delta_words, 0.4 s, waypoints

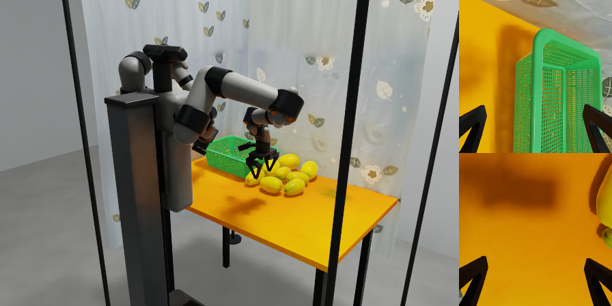R 131 573 1345, 2 100 2, 64 -3 77, 89. L -110 565 1664, 2 63 78, 47 -69 55, 90. Camera 720, 0 34 94, 100 0 0

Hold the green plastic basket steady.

R right 7 down 3 away 15 L right 3 down 15 away 26 tipaway 1 cw 1 close 6
